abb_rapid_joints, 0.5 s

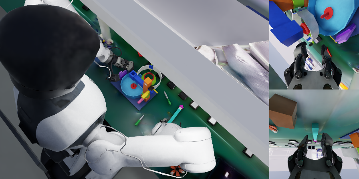R joints 45 -53 -99 -126 -131 -16 21, 314 -332 52, 38 4 -92, -11 99 0, 45. L joints -34 -59 62 -125 87 8 -25, 382 63 159, 47 -54 -70, -26 67 -70, 46. Camera 54 -318 1131, 24 25 -94, 71 -70 0
T_ROB_R: MoveAbsJ [45.2,-53.3,-99.2,-126.3,-130.7,-16.1,20.5], vmax, fine, tool0;
T_ROB_R: g_MoveTo 45.0;
T_ROB_L: MoveAbsJ [-34.3,-59.5,61.7,-124.7,86.9,8.2,-24.5], vmax, fine, tool0;
T_ROB_L: g_MoveTo 46.3;

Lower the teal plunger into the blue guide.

T_ROB_R: g_MoveTo 45.8;
T_ROB_L: MoveAbsJ [-31.9,-48.6,61.1,-133.7,77.6,14.7,-23.7], vmax, fine, tool0;
T_ROB_L: g_MoveTo 46.0;
